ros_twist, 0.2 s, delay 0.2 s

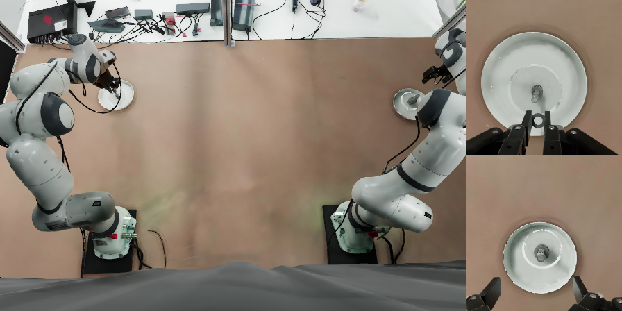R 581 -931 185, 0 0 -100, 1 -100 0, 87. L 629 583 101, 0 3 -100, 2 -100 -3, 18. Camera -143 -3 1309, 33 0 -95, -2 -100 -1

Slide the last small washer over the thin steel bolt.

right_twist: {linear: {x: 0.000, y: 0.000, z: 0.000}, angular: {x: 0.00, y: 0.00, z: 0.00}}
right_gripper: {position: 0.087}
left_twist: {linear: {x: 0.009, y: 0.009, z: -0.023}, angular: {x: 0.01, y: -0.02, z: -0.01}}
left_gripper: {position: 0.000}
